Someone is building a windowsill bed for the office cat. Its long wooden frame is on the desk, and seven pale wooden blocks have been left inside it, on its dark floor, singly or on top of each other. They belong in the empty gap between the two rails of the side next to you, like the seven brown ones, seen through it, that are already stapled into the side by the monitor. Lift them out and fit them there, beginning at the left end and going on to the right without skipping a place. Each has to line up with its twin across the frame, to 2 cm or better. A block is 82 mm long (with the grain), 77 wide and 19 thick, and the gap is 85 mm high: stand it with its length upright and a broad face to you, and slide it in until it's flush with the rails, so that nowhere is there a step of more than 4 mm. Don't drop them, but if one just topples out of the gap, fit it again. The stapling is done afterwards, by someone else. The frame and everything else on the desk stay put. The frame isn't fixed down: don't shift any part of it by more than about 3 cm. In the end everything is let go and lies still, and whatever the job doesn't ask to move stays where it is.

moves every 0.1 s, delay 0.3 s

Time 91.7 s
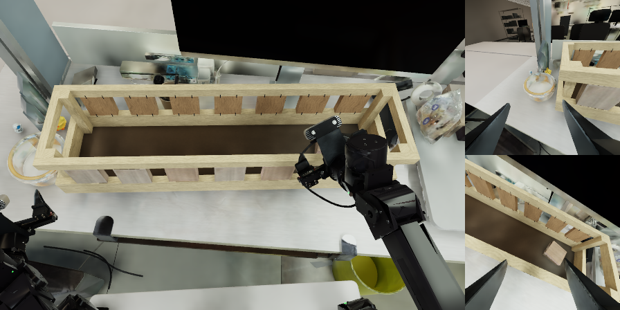C562 R555660343485563576586471542087 L384678315470526592595500531086

R509508513489491493500
R512508520488490492500
R511509514490492494500
R511513511489491493500
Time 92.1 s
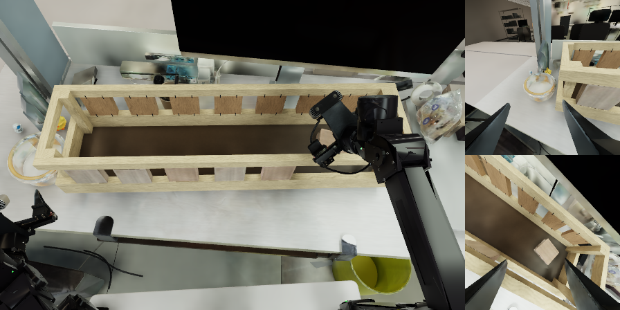C562 R561661353486577562577468556087 L384678315470526592595500531086

R512513517488490492500
R510514512490493494500
R511518508488492493500
R515517512487490491500
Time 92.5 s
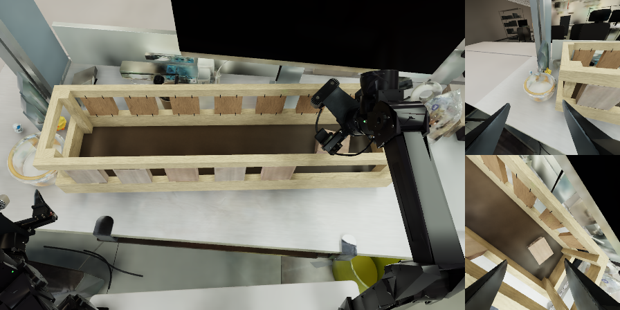C562 R566665361489585551568469567087 L384678315470526592595500531086

R519528512484489488500
R520533504483489487500
R518531498484488488500
R517528495485489490500
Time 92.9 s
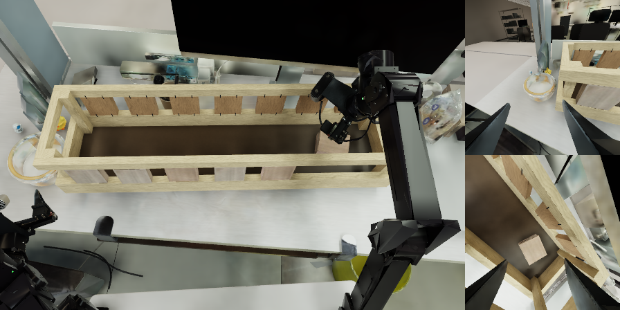C562 R571672369494592538557472577087 L384678315470526592595500531086

R512519493489492493500
R509516491490494494500
R507514491492495495500
R507515491492495495500
